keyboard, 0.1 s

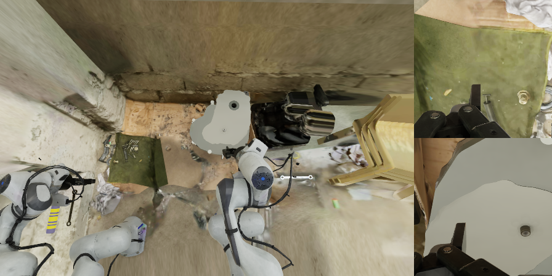R 143 847 191, -6 87 48, -99 1 -14, 88. L -630 982 34, 26 96 5, -97 26 2, 63. Camera 1236, 0 96 27, 100 0 0

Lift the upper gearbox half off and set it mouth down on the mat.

L> d22 r2 w15 l2 x1
